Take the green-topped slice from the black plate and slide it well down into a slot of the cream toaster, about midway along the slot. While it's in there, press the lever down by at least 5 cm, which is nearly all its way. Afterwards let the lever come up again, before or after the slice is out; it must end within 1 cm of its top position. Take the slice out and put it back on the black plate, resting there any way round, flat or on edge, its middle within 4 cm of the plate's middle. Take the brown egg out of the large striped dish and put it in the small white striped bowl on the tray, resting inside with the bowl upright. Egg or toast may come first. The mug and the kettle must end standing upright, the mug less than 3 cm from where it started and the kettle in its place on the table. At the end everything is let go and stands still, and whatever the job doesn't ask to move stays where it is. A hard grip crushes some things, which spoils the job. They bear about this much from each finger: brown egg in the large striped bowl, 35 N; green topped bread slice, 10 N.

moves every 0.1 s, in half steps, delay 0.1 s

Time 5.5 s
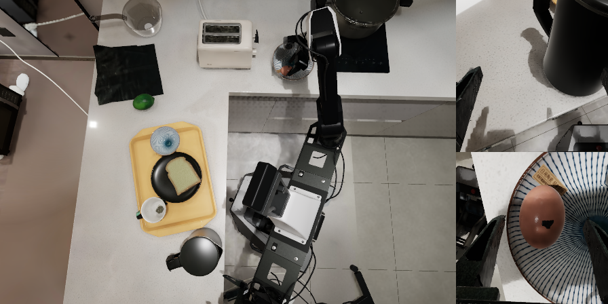C580 R563741384458589485522526594065 L488715179415540535539502592101

R495518494498498501495
R495520494
R493518494
R496512495499500498494
R498506495499500498494
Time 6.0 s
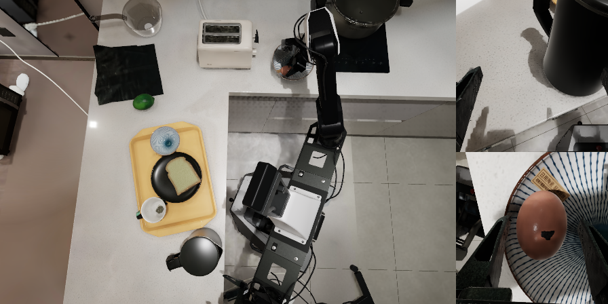C580 R562745384458589484521526594056 L488715179415540535539502592101

R498502496500500500487
R499502498500500500487
R499504498500500500488
R499502498499500498494
R499502498499498498494
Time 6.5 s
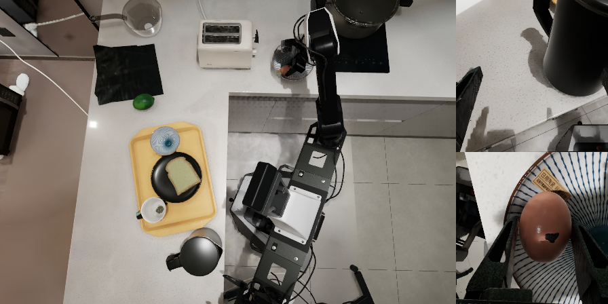C580 R561745383458589485522526594042 L488715179415540535539502592101

R499502498498498501494
R499502498500500500504
hold
hold
hold
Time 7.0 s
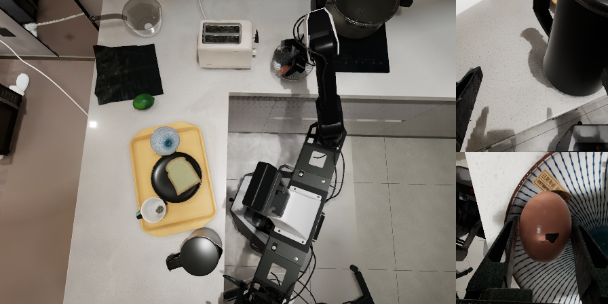C580 R561745383458589485521526594042 L488715179415540535539502592101

hold
R499454498
R498408495
R467398486506498504500
R440410474511496506500
R426444461510494507500
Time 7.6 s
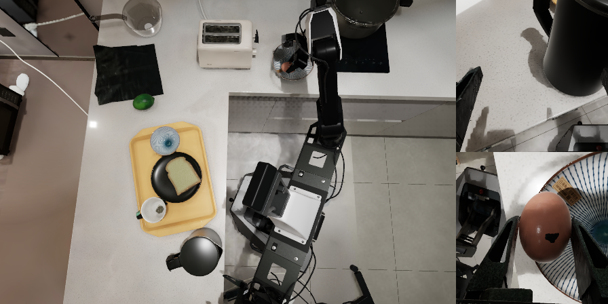C580 R558733380457589483521528594042 L488715179415540535539502592101

R427466458510494507500
R431480459510492507500
R455486472509494505500
R455486472509494505500
R446488467507496506500
